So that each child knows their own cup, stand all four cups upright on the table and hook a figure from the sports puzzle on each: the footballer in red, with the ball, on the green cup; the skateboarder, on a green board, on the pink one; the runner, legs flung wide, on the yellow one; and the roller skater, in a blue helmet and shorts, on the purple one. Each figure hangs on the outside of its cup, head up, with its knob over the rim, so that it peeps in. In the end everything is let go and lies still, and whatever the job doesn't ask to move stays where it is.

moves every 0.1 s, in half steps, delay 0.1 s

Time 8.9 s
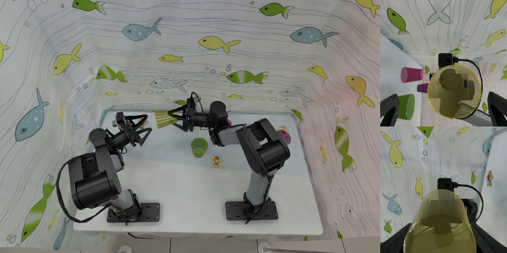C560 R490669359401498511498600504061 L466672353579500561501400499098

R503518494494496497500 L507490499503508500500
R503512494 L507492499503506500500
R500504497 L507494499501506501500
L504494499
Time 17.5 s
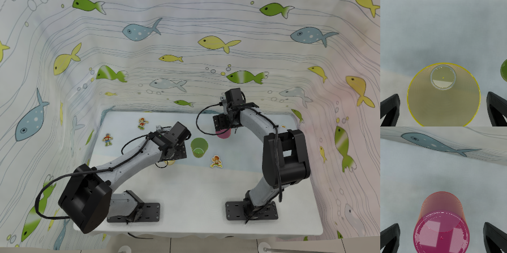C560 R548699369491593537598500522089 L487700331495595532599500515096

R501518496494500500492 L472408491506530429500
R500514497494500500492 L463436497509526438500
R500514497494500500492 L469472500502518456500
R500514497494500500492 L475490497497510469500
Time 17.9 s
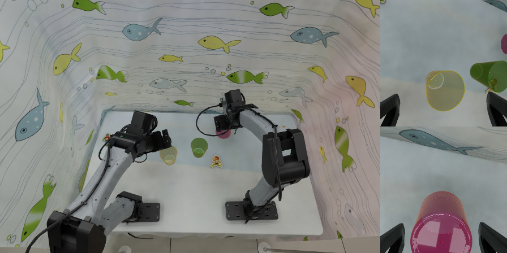C560 R548701369491593537598500522078 L477683335528587540592464514096

R499512499494500500492 L496496493497512480500
R500506500497500500492 L507498490499512487500
R499502501500500500492 L513498490497512492500
R499498501500500500492 L510500490499508493500
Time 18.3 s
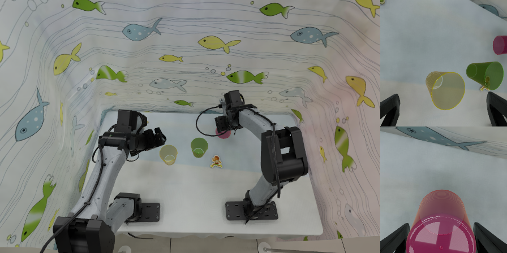C560 R548703369492593535598500522067 L474682336536585539589457513096

R499498501500500500492 L507500490497506494500
R499498501500500500492 L506498492499504496500
R499498501500500500492 L504498493
R500498503500500500495 L501498496
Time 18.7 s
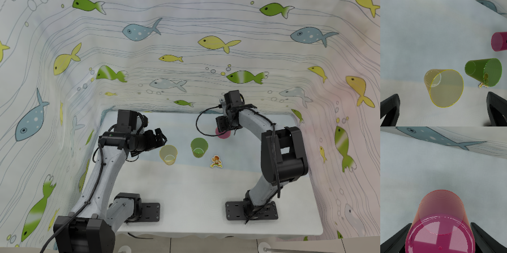C560 R548703369492594534598500522060 L475682335538585537589455511096

R500498503500500500495
R500498503500500500506
hold
R500498503
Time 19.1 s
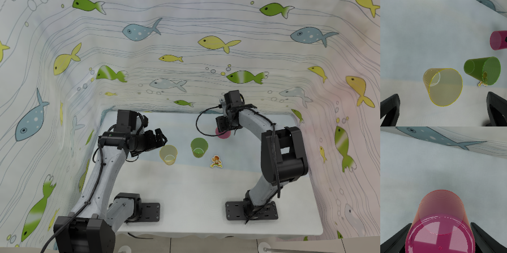C560 R548703369492594534598500522060 L475682335539584537588454510096

R500498503
hold
R493470501507512516500 L513496501499492484500
R486442503511522528500 L524492502496482467500
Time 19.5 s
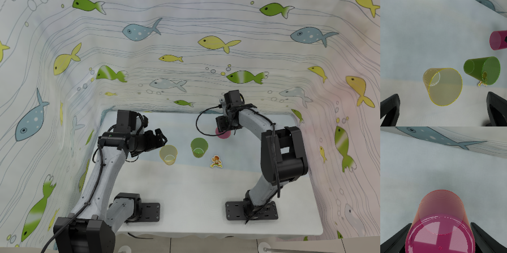C560 R548703369492594534598500522060 L475682334540584537588454510096

R479424493514538551500 L540488517499472445500
R470412484517550571500 L548484531500464426500
R461422477517550582500 L549490538498468418500
R452442469511546588500 L546494541495474415500
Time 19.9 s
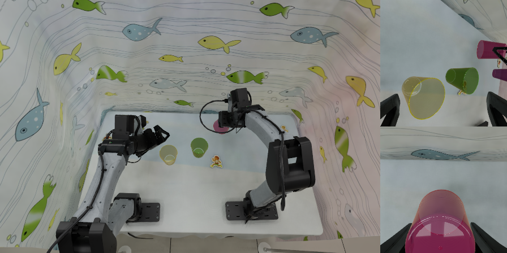C560 R547693369479587545598521506060 L479680339554570548572433517096

R442458467504536592500 L542492540493486419500
R437464464498530595500 L541496536490496425500
R431470464492520598500 L538496533489506432500
R427476463488510599500 L535496530488514436500
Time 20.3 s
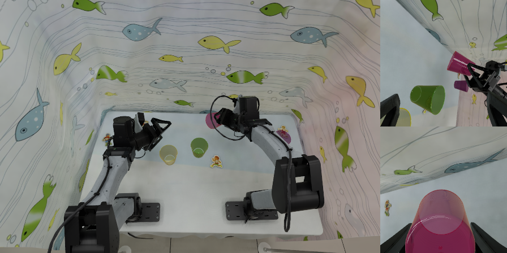C560 R541686368454566560579561493060 L484678349571540558541410513096

R424482463483498599500 L532484536488522442500
R422488461477488596500 L532474541489528446500
R421492463470474589500 L534470548495536455500
R421496460466464582500 L534464557500542460500
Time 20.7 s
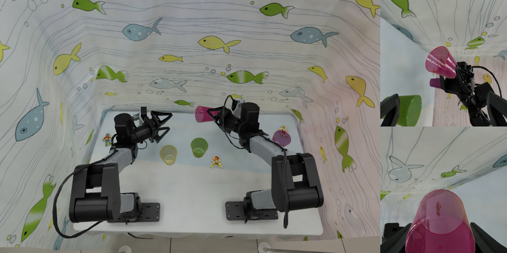C560 R531680369430534562542591498060 L487675358584516552516401505096

R420466470478454569500 L528468554506536472500
R419444478490446558500 L525482543504530482500
R432456474494452540500 L520492523497520489500
R446468474494464525500 L514492514497512494500
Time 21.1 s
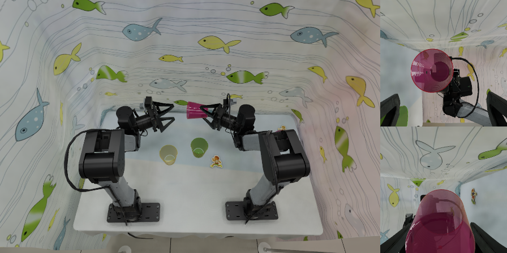C560 R521675370412506547508600503060 L490672366592501539502400497096

R468484473493476513500 L508490509497506497500
R480488480496486507500 L507488510
R487486487499490504500 L507488513
R490486490503494503500 L507488513
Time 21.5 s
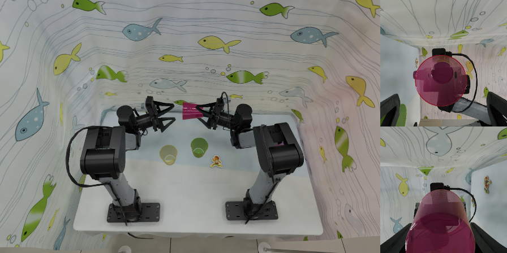C560 R517674369407500537501600500060 L491672366593500536501400499096

R490488490503494503500 L507494510
R492488491504496501500 L506500506
R493492493 L503502503
R494494494
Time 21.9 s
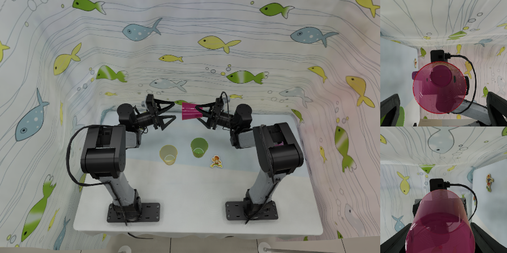C560 R516673368407499536500600500060 L491671367593500536501400498096

R497494497
R499494499
R500494500
R500494500
R500494500
R500494500
R500496500
R500496500
R500496500
R500496500
R500496500
R501496499
R501496499 L518498513503498500500
L538494524506494500500
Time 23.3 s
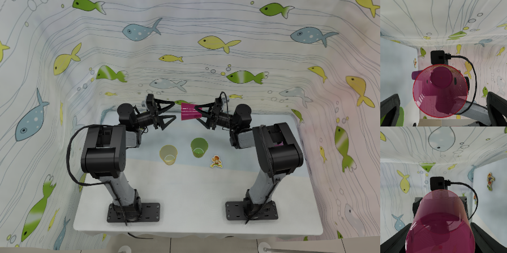C560 R516673368406499535499600501060 L491671367593500536500400498096

L552500513503496500500
L554508500500498500500
L531508500500496500495
L510508504500494500495
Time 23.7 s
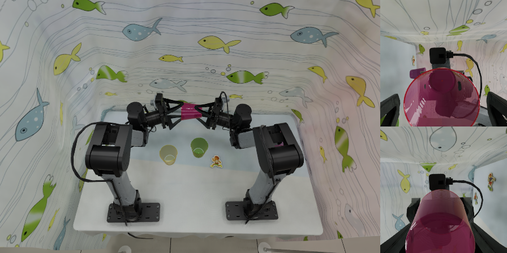C560 R516672367406499535499600502060 L501671367595500531500400498095

L496504507500492500492
L494504506500492500492
L496504504500494500492
L496504504500494500492
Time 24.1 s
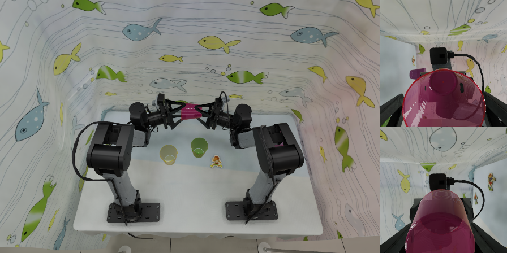C560 R516672367406499535499600502060 L502672368595500532500400498084

L496504501500496500492
L497506500500496500492
L497506497497498500492
L497508497497498500492
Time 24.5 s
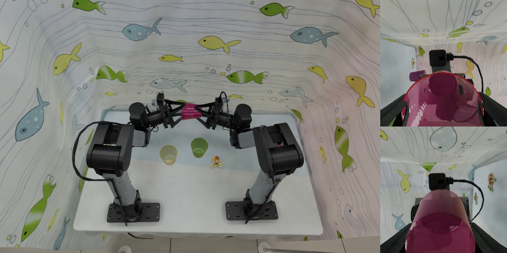C560 R516672367406499535499600502060 L502671368594499534500400496075

L497506497497498500495
L499508499497498500495
L499506499497498500506
L499506499
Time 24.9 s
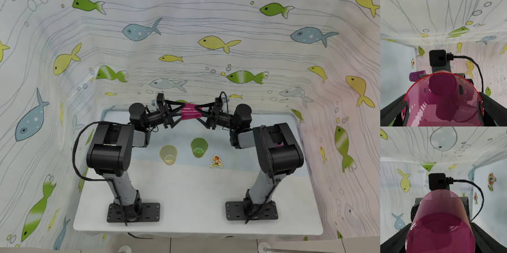C560 R516672367406499535500600502060 L501671368594499534500400496075

L499506499
L499504499
hold
hold
R501500501499500501530
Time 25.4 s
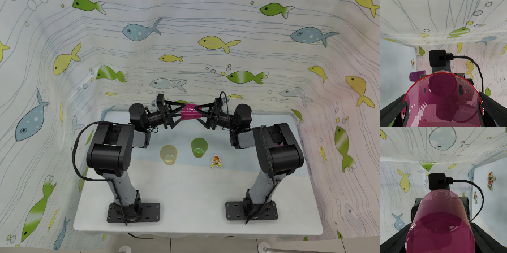C560 R516672367406499534500600502060 L501671368594499534500400497075

R500498503499500501530
R500502503497500500516 L500496503
R500504503 L503490503
R500504503 L503490503
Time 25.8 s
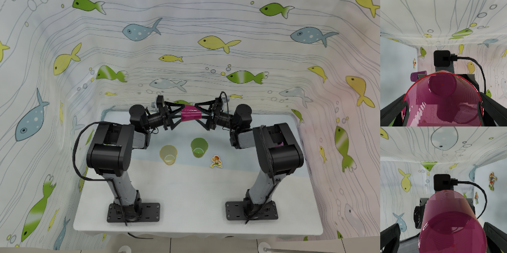C560 R516672367406498534499600502089 L501673368593500536500400499075

L503490503
L501490501
L503490503
R527496502503508500500 L479478513516484507500
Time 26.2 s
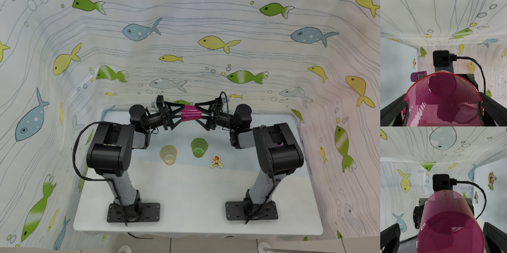C560 R516672367406499534499600501089 L501673368593500536500400499075

R552490499504516501500 L457464522528462514500
R592484505518536490500 L452470525531448531500
R616484509528554480500 L449486525528436545500
R640494516530570462495 L463500528522444559500
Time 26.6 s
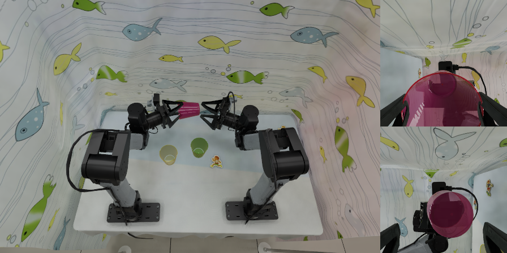C560 R525669368410499544501600505089 L498671370587507549510401496075

R654508522527578451495 L476502532518452567500
R663508528521576439492 L489504528515468575500
R662504533516572431492 L491494531517478579500
R662512530503562421492 L493502527511490585500
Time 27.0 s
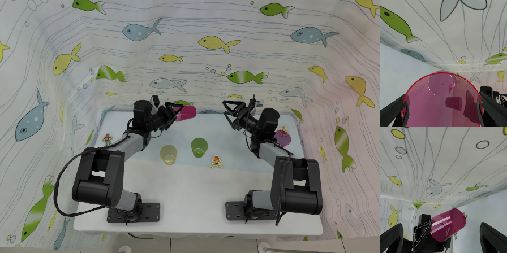C560 R549670369435515574525597503080 L497679371569538562544410506075

R665506533496554414492 L493514524505498585500
R668514530483540409492 L494516523505506585500
R668528528471530408492 L494524523502512585500
R668536525461516409492 L494532517498518586500
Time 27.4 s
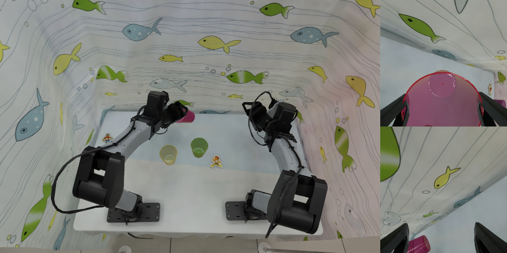C560 R572673371467546582556580478068 L499684371548567556578438509075

R667546521452506412492 L494528517498524583500
R668548516445494419492 L494528511497528579500
R668548513440486425492 L496530504493530575500
R668554508434478436492 L497530497491526559500
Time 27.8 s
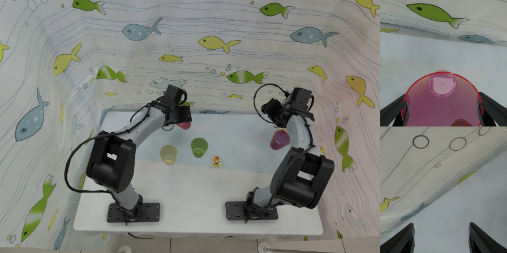C560 R593679373490574567576549457058 L500691371526586545596471501075

R667562501428472445492 L500526497493520544500
R639572492434472464492 L493532496496512527500
R612580488441476480492 L489542491497506517500
R564590482459482490492 L487534493499502510500
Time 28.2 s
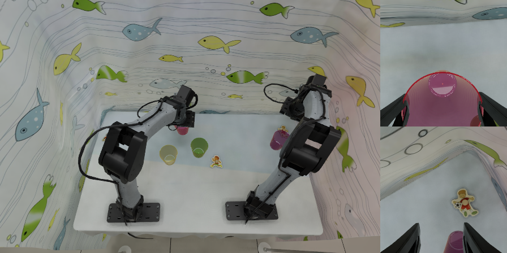C560 R618689374505596529588510454045 L501698368508593535599496488075

R530594485476488496492 L490528490497500508500
R509568486486492497492 L489522489497498508500
R500552483487496501492 L490520490499498507500
R499544482487498501492 L492518489497498506500
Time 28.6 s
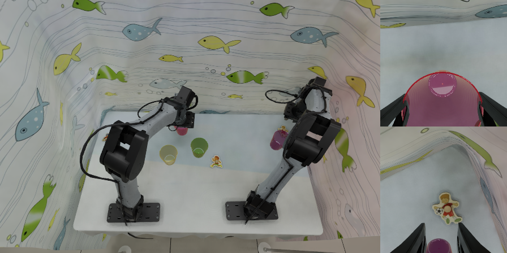C560 R623697374507598520591502459035 L501699369507593535599497487075

R499542484489498503493 L492518489
R499540484489498503500 L494514491
R499540484489500503500 L497510494
R497534486492500503500 L499506496
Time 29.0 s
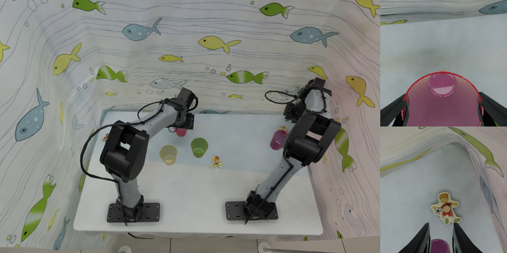C560 R623699374506598518591501460025 L500701368505594534599499488075

R500520492
R501506496
hold
hold
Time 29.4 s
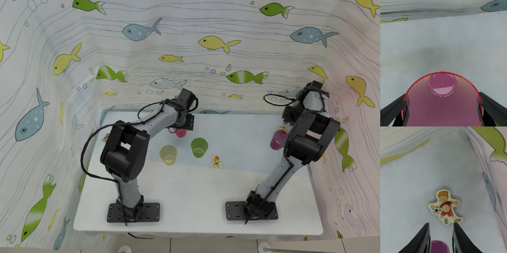C560 R623703372505599515591501460025 L499702367504594534599500488075

hold
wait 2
R501524493499500501500 L501500501501500499521
R503550486494502503500 L501500501501500499521
R503566486494502503500 L500500500500500500512
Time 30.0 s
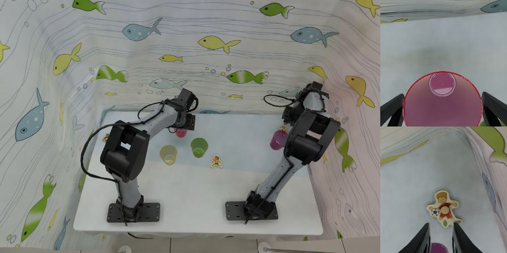C560 R623705372506599515591501459025 L500702367504594534599500488090

R503572492497502503500
R501556499500500500500 L506454511507502496500
R501540501 L511408520514504494500
R500520503 L493378501520512494500
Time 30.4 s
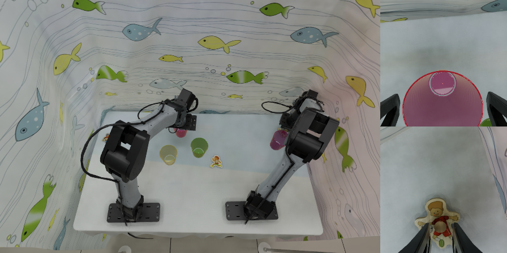C560 R624715371506599514591501458025 L499702367504594534599500488096

R500508503 L475352486527518493500
L445340462535520493500
L425352447538520496500
R499504501500500500495 L407372437534510497500
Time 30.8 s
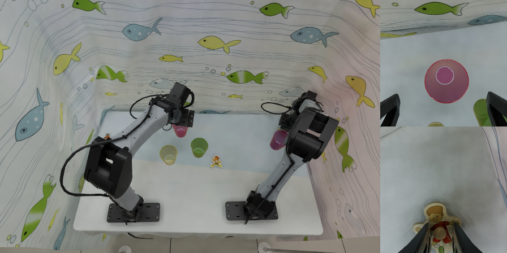C560 R625717371506599515591501459025 L495681363509589545598499482096

R499504501500500500495 L406382436533502496500
R500504500500500500494 L418380435525498497500
R499504499500500500494 L430376435517496497500
R499504499500500500494 L451416447503496500500
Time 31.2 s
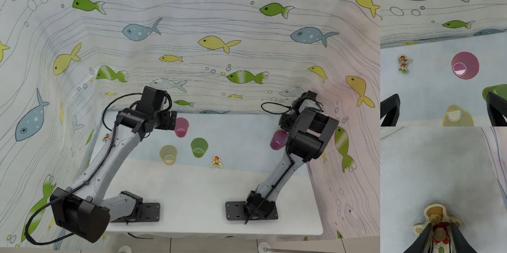C560 R625717372506599515591501459018 L480663351509581557599500483096

R497504497500500500494 L465444464500498500500
R497504497499500501494 L480470480
R496504496499500501495 L490474493
R497502497499500501495 L496468499506502497500
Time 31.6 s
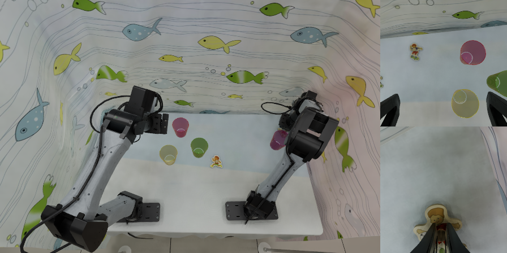C560 R625717372506599516591501459011 L474658345506584554599502486096

R497502497499500501495 L499468499506502497500
R497502497499500501495 L499468501507502496500
R497502497499500501507 L499474501507502496500
R497502497 L500486497
